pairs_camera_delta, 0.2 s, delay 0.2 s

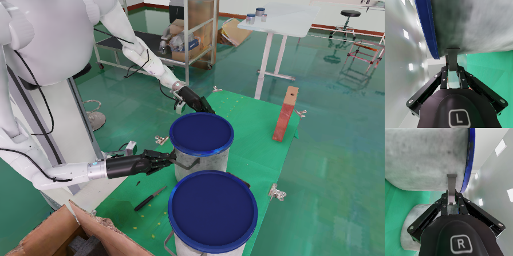R -72 115 857, 96 -12 25, 6 -79 -62, 18. L 101 -42 1047, 63 61 -49, -10 68 72, 23. Camera 841, 0 -77 -64

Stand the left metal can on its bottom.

R: position x=-4 y=+2 z=+5 rotation rx=+0.3 ry=+0.0 rz=+0.2 grip=-18 | L: position x=-2 y=+4 z=+9 rotation rx=+0.3 ry=-0.7 rz=+0.2 grip=-23
